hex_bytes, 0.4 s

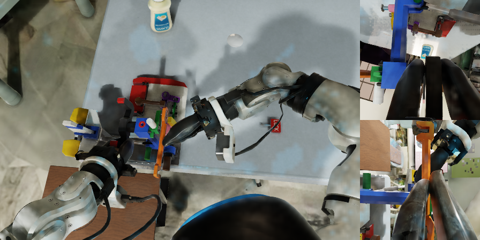R -21 487 151, -90 19 -40, -23 -97 4, 8. L -106 513 149, 23 64 73, -97 23 11, 12. Camera 661, 0 94 35, 100 0 0

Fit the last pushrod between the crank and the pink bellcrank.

7EC80D835800800800FFF801806800800800800FFF
